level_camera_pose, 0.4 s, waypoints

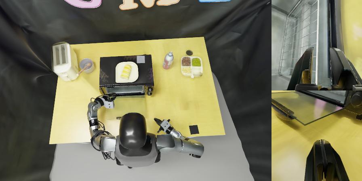R 122 1098 182, -71 27 65, 67 0 74, 0. L -159 1058 339, 69 46 55, 4 74 -67, 25. Camera 1149, -1 94 34, 100 1 0
R531775296429527565567500574000 L460764335569546555504574433025

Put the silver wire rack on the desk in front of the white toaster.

L461763336569546556503575434024
